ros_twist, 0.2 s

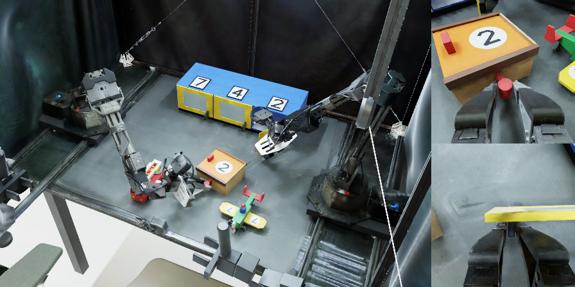R 81 -194 39, 25 36 -90, 85 -52 3, 8. L -124 -62 35, 72 -60 -35, -64 -77 0, 18. Camera -963 -468 1076, 67 30 -68, 41 -91 0

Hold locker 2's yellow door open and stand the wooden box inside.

right_twist: {linear: {x: -0.018, y: -0.062, z: 0.001}, angular: {x: 0.00, y: -0.01, z: 0.50}}
right_gripper: {position: 0.005}
left_twist: {linear: {x: 0.000, y: 0.000, z: 0.000}, angular: {x: 0.00, y: 0.00, z: 0.00}}
left_gripper: {position: 0.000}
